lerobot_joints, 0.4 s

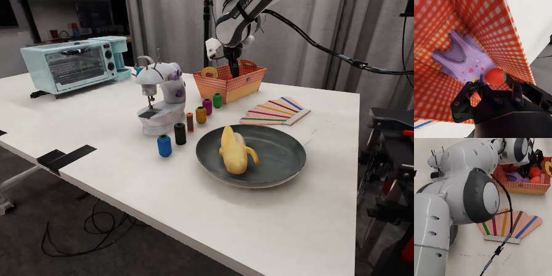R joints -17 72 -22 -55 4 134 129, 685 -456 50, 1 -34 -94, 43 -84 31, 66. Camera 390 518 320, 36 -80 -49, -92 -39 -3
{"j1.pos": -17.3, "j2.pos": 72.2, "j3.pos": -22.2, "j4.pos": -54.8, "j5.pos": 4.2, "j6.pos": 134.1, "j7.pos": 128.8, "grip.pos": 75}

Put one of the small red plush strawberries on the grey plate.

{"j1.pos": -18.3, "j2.pos": 73.0, "j3.pos": -21.4, "j4.pos": -53.5, "j5.pos": 4.0, "j6.pos": 134.5, "j7.pos": 128.4, "grip.pos": 75}
